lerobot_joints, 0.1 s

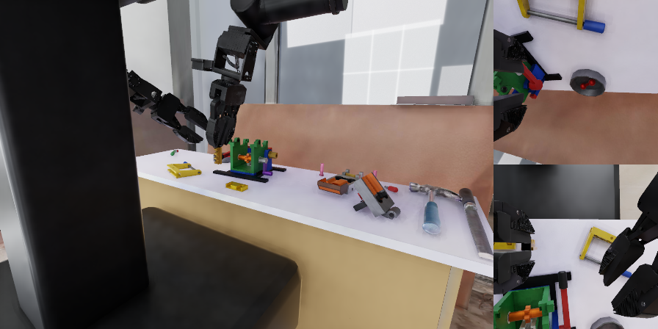R joints -47 -31 95 -123 -58 71 -19, 160 1 118, 0 28 -96, 100 -2 0, 11. L joints 27 49 -51 -119 128 -36 -10, 228 130 127, 75 -32 -57, 60 -1 80, 29. Camera -368 -459 231, 80 55 -25, 57 -82 0
{"right_j1.pos": -47.2, "right_j2.pos": -30.6, "right_j3.pos": 94.6, "right_j4.pos": -123.0, "right_j5.pos": -58.0, "right_j6.pos": 71.4, "right_j7.pos": -19.3, "right_grip.pos": 13, "left_j1.pos": 26.8, "left_j2.pos": 48.6, "left_j3.pos": -51.1, "left_j4.pos": -119.0, "left_j5.pos": 128.3, "left_j6.pos": -36.4, "left_j7.pos": -10.3, "left_grip.pos": 35}

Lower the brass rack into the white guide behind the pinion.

{"right_j1.pos": -53.0, "right_j2.pos": -32.7, "right_j3.pos": 95.3, "right_j4.pos": -123.7, "right_j5.pos": -56.0, "right_j6.pos": 68.8, "right_j7.pos": -11.8, "right_grip.pos": 0, "left_j1.pos": 24.8, "left_j2.pos": 51.2, "left_j3.pos": -52.1, "left_j4.pos": -116.4, "left_j5.pos": 125.8, "left_j6.pos": -32.7, "left_j7.pos": -11.2, "left_grip.pos": 36}
